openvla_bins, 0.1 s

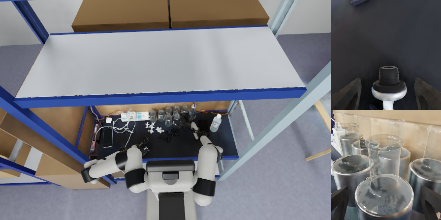R 97 61 1435, -83 -42 38, 56 -71 44, 78. L -144 291 1381, 60 9 79, 52 71 -47, 58. Camera 1332, -3 -55 -84

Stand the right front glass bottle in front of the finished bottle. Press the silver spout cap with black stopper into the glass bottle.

128 128 128 128 128 128 219 128 128 128 128 128 128 165
